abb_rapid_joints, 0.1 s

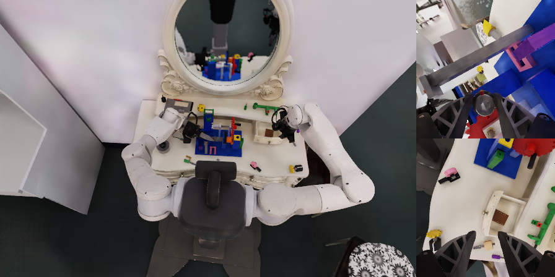R joints -6 -11 18 -112 2 15 87, 387 -307 230, 19 10 -98, 94 28 21, 33. L joints -143 58 160 -54 123 -44 80, 405 16 94, -30 -91 -28, 52 9 -85, 28. Camera -199 12 1242, 47 2 -88, 6 -100 1
T_ROB_R: MoveAbsJ [-6.0,-10.6,18.2,-111.9,2.1,14.9,87.5], vmax, fine, tool0;
T_ROB_R: g_MoveTo 33.4;
T_ROB_L: MoveAbsJ [-143.4,57.9,159.9,-54.0,123.0,-44.1,80.3], vmax, fine, tool0;
T_ROB_L: g_MoveTo 28.4;

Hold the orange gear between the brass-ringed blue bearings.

T_ROB_R: g_MoveTo 32.7;
T_ROB_L: MoveAbsJ [-143.3,58.1,159.8,-54.1,122.9,-44.2,79.9], vmax, fine, tool0;
T_ROB_L: g_MoveTo 0.0;
